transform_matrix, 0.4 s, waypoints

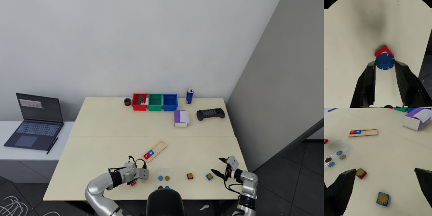R 289 -289 157, 60 68 -41, 71 -69 -11, 84. L 258 164 70, 4 -1 -100, -100 7 -4, 27. Camera -48 17 1029, 65 -2 -76, -3 -100 0
right matrix: 0.362 0.711 0.603 0.289 0.230 -0.695 0.682 -0.289 0.903 -0.108 -0.415 0.157; gripper: 0.084
left matrix: -0.067 -0.997 0.041 0.258 -0.998 0.066 -0.007 0.164 0.005 -0.042 -0.999 0.070; gripper: 0.027

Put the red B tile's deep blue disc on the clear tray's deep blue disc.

right matrix: 0.362 0.711 0.603 0.289 0.230 -0.694 0.682 -0.289 0.903 -0.108 -0.415 0.158
left matrix: -0.060 -0.997 0.042 0.222 -0.998 0.060 -0.006 0.001 0.004 -0.043 -0.999 0.068; gripper: 0.022
